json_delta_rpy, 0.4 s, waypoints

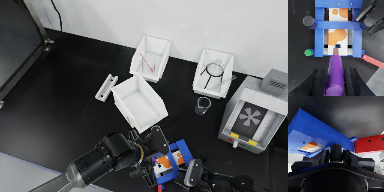R 331 -97 66, 8 71 -70, -99 11 0, 22. L 326 20 176, 24 -30 -92, -78 -63 -1, 17. Camera 171 -8 790, 51 16 -84, 30 -95 1

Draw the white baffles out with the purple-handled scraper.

{"right": {"grip": 0.00}, "left": {"position": {"x": 1.7, "y": -6.5, "z": -16.7}, "rotation": {"roll": 0.3, "pitch": 0.5, "yaw": 0.2}, "grip": 0.00}}
